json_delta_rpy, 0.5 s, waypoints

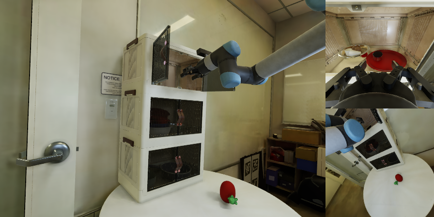R 827 -43 645, 95 2 -31, 2 -100 -1, 81. Camera 148 578 471, 83 -56 -1, -56 -83 4

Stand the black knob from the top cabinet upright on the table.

{"arm": {"position": {"x": 81.6, "y": 10.1, "z": -30.0}, "rotation": {"roll": -0.7, "pitch": 8.3, "yaw": 0.4}}}
